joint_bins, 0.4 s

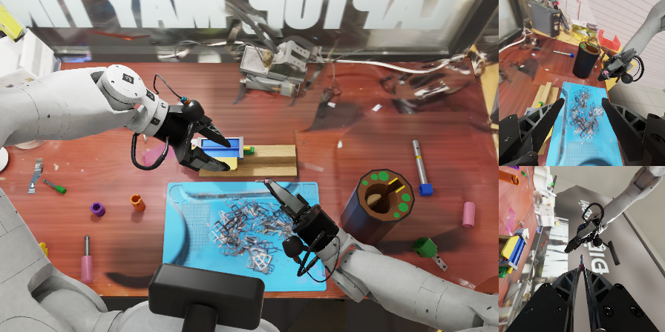R joints -32 -26 -24 -109 -41 13 -57, 360 -40 252, 52 81 28, -28 -14 95, 9. L joints -36 -52 67 -96 -102 -3 -48, 410 61 251, -3 -79 -61, -94 -18 29, 70. Camera 0 -62 1121, 41 7 -91, 17 -98 0

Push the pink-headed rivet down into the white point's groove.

128 128 128 128 128 128 128 0 166 132 116 202 202 106 110 217
